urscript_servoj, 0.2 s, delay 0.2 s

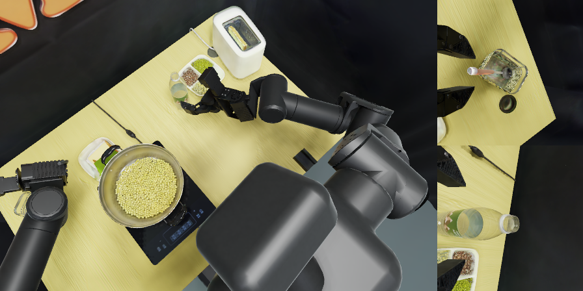R joints -5 -43 20 -121 -56 39 -28, 525 -189 164, 82 22 -53, 26 -97 0, 100. L joints -76 52 -94 -95 141 -24 83, 537 375 164, 23 44 -87, 89 -45 1, 45. Camera 122 33 984, 22 -19 -96, -66 -75 0
servoj([-0.0787, -0.7562, 0.3495, -2.1190, -0.9786, 0.6848, -0.4811]) # right
rq_move(20) # right
servoj([-1.3210, 0.9029, -1.6323, -1.6580, 2.4574, -0.4213, 1.4489]) # left
rq_move(149) # left

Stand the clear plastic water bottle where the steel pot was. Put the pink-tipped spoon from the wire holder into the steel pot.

servoj([-0.2157, -0.6588, 0.4409, -1.9342, -0.8945, 0.6666, -0.4113]) # right
rq_move(18) # right
servoj([-1.3529, 0.8822, -1.7267, -1.5769, 2.5187, -0.4094, 1.3506]) # left
